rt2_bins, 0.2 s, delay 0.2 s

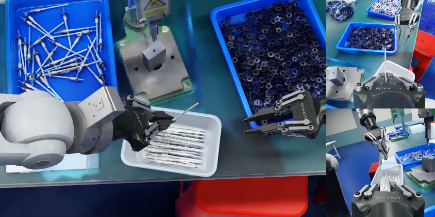R 368 -171 147, -12 94 -32, 97 4 -24, 22. L 375 -27 164, 26 -63 -73, -93 -38 -1, 6. Camera 125 -11 1015, 30 0 -95, -1 -100 0

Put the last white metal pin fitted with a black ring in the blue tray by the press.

0 129 126 129 128 128 128 202 130 143 125 136 131 128 255
